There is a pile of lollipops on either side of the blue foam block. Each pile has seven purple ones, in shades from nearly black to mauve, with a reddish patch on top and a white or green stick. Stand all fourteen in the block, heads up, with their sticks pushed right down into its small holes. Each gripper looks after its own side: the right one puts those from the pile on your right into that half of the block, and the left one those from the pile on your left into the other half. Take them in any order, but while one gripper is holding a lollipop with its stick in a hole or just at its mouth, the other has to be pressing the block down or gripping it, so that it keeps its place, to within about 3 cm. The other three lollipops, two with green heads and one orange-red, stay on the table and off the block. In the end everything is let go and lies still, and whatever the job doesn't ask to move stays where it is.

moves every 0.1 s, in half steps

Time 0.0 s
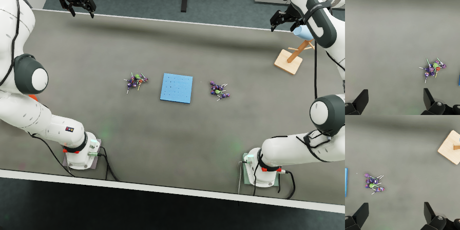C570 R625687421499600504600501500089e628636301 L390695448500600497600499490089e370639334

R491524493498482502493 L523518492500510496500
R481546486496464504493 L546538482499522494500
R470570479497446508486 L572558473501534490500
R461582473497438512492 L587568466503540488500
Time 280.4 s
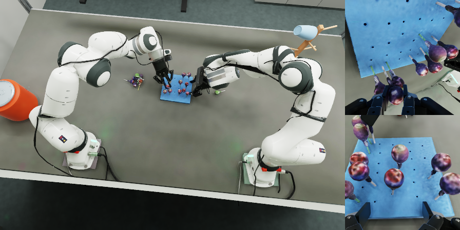C570 R527800406434574511516499599084e622667352 L494783397537560429590457510026e410674366

R502538498 L525510514507502487490
R502538498 L518498520505500491490
R502538498 L518494518505500493490
R502538498 L516490519504498496490
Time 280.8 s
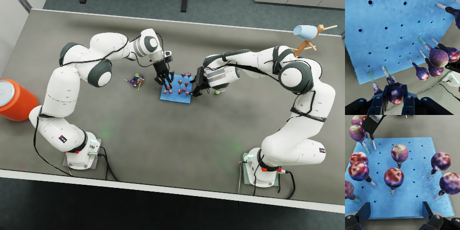C570 R527800406434574511516499599084e622667352 L495785397537560430589455508026e411675367

R502538498 L516486519504498496490
R502538498 L516484519504498496490
R502538498 L516484519504500496490
R502538498 L516482519504500496490e485500511
R502538498 L516482519504500496490e485500511
R502538498 L514482519504500496490
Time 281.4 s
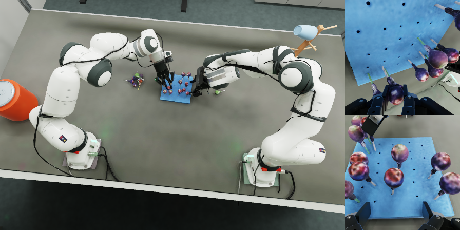C570 R527800406434574511516499599084e622667352 L496785397538560430589454509026e411675367

R502538498 L510482519
R502538498 L510482519
R502538498 L510482519
R502538498 L510482519
R502538498 L508482519
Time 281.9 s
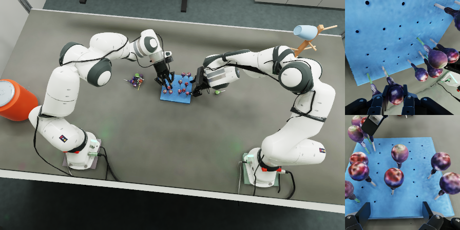C570 R527800406434574511516499599084e622667352 L496785397538560429588454509026e410675368

R502538498 L508482519
R502538498 L506484518
R502538498 L504486518
R502538498 L501488516
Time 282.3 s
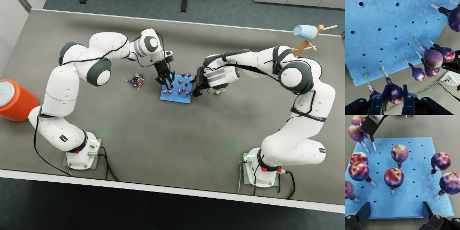C570 R527800406434574511516499599084e622667352 L497785397539560430588453508026e410675368

R502538498 L499490516
R502538498 L498492516
R502538498 L498492516
R502538498 L498492516
R502538498 L497492514
R502538498 L497494514
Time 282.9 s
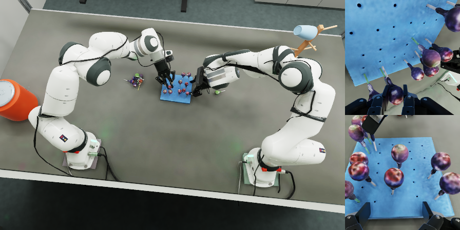C570 R527800406434574511516499599084e622667352 L497784397539560430588453508026e410675368

R502538498 L499494512
R502538498 L499494510
R502538498 L499496508
R502538498 L499496508
R502538498 L499496508
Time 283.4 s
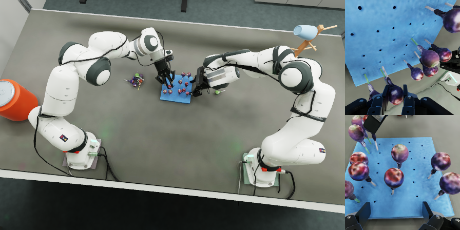C570 R527800406434574511516499599084e622667352 L497784398539560430588452507026e409675368

R502538498 L499496506
R502538498 L499496506
R502538498 L501496506
R502538498 L494496505503498492490
R502538498 L490496503506498481490
R502538498 L488496501506498481490
R502538498 L483496494506498475490
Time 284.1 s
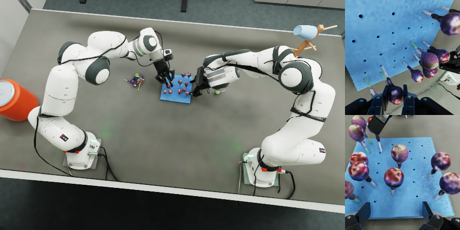C570 R527800406434574511516499599084e622667352 L497785400541560431585448505026e408675369

R502538498 L481490488505496469490
R502538498 L485486485506496473490
R502538498 L485482485502496482490
R502538498 L489480487503496490490
